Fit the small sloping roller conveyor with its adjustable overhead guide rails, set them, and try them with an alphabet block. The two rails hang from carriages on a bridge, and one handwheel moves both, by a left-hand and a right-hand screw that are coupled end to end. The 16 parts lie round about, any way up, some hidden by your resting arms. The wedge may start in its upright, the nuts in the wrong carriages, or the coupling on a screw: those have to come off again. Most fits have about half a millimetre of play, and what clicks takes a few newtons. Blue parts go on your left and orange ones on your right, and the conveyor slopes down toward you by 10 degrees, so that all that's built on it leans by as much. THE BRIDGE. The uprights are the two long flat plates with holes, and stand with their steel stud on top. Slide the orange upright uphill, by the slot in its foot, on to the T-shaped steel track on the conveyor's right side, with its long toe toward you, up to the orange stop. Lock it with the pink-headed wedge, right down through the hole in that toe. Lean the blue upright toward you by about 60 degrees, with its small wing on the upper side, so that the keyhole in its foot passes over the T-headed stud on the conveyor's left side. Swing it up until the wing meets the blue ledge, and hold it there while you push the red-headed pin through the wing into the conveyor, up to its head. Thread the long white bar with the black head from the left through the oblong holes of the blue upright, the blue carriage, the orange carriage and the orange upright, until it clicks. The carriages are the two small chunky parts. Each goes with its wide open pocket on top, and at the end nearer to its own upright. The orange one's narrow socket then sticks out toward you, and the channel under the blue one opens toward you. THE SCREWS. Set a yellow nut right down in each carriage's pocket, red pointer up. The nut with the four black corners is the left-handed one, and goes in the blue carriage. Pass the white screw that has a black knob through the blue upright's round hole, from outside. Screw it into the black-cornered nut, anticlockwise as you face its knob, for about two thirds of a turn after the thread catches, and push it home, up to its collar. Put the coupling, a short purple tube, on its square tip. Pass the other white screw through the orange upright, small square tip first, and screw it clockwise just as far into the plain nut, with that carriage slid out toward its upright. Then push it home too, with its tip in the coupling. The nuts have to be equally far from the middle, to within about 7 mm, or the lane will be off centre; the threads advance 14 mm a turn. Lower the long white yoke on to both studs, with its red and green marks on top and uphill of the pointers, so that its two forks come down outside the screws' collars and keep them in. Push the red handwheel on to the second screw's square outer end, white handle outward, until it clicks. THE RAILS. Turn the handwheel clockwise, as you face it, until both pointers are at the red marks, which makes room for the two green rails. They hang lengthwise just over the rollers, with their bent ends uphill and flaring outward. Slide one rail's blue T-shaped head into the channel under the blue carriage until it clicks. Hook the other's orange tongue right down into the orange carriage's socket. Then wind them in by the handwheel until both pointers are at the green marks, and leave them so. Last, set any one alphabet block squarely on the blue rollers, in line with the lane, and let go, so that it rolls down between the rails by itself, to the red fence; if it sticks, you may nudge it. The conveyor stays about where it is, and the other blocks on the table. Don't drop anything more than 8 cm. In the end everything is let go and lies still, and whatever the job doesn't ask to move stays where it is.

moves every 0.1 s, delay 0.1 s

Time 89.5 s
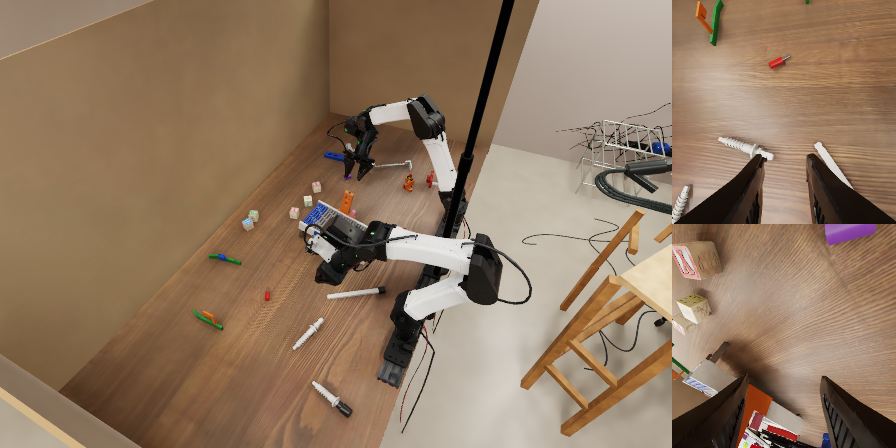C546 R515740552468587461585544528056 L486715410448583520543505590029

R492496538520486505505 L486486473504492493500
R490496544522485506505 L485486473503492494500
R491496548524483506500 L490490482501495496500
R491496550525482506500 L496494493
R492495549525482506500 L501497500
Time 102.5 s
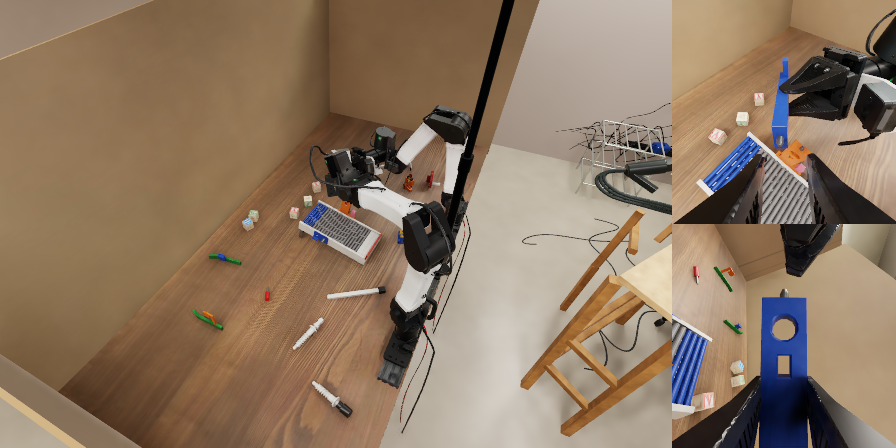C546 R500700512418497443484406529032 L502691493497549587599491508029

R506489494503499505490
R505489496503500505490
R505490497503500504490
R505491497502500503490
R505491498502501503490
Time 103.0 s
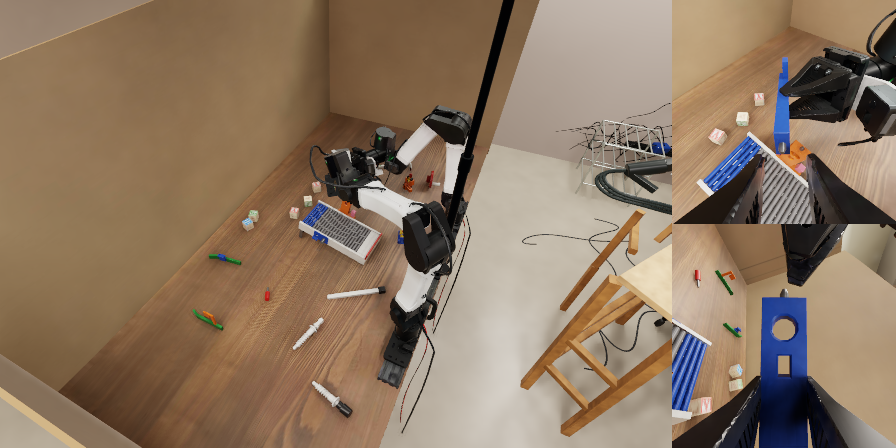C546 R500698511419495442486405527032 L502691493497549587599491508029

R504494498
R503499499
R502503499
R502504499
R501503500
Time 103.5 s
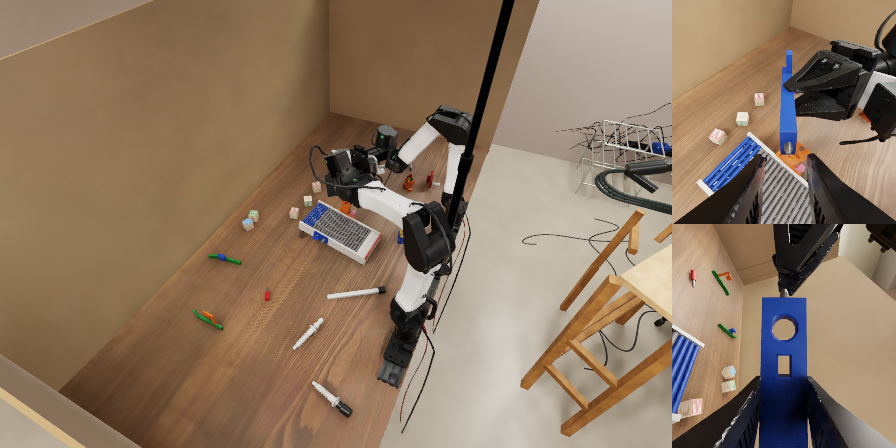C546 R501697510419495442488404526032 L502691493497549587599491508029

hold
hold
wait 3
L500504505
L500507510
L501510511
